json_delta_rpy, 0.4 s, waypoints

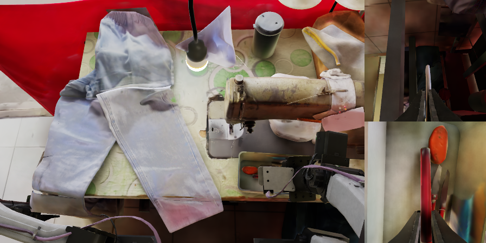R 190 -194 44, 27 30 -91, 96 4 29, 9. L 108 480 -168, 3 -64 -76, 100 -4 7, 3. Camera -2 3 859, 39 7 -92, 3 -100 -6

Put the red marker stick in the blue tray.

{"right": {"position": {"x": -7.9, "y": 2.6, "z": -3.2}, "rotation": {"roll": 1.0, "pitch": 1.2, "yaw": 0.5}, "grip": 0.00}, "left": {"position": {"x": 4.3, "y": -12.7, "z": -13.8}, "rotation": {"roll": -1.7, "pitch": 4.0, "yaw": -1.1}, "grip": 0.00}}
